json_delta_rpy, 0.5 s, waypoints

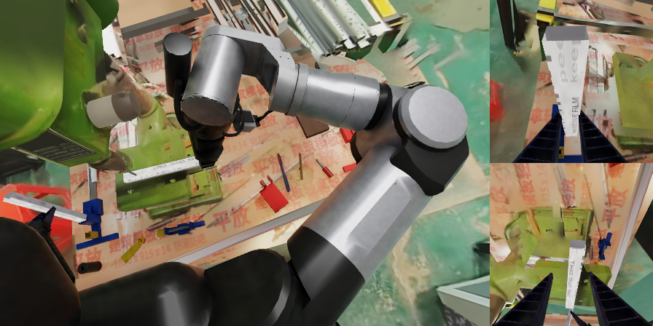R 316 -149 287, 7 28 -96, -100 2 -7, 52. L 338 302 201, 78 -13 -61, -3 -98 18, 24. Camera 74 -247 843, 31 1 -95, -31 -94 -11

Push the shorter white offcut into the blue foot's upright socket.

{"right": {"position": {"x": -1.6, "y": 14.8, "z": 3.3}, "rotation": {"roll": 2.2, "pitch": 3.1, "yaw": -3.4}}, "left": {"position": {"x": -2.0, "y": 9.8, "z": -7.1}, "rotation": {"roll": 1.2, "pitch": -3.7, "yaw": -0.1}, "grip": 0.00}}
